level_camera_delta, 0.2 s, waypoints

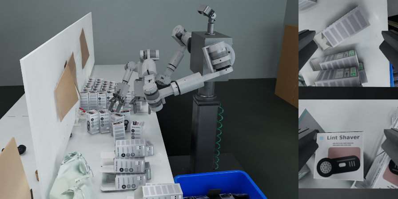R -244 750 1821, -35 81 -47, -65 15 74, 73. L -41 663 1583, 0 100 0, 99 0 -14, 73. Camera 935, 0 34 94, 100 0 0

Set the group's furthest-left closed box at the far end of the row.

R504503497500501500501 L500500502499501500501
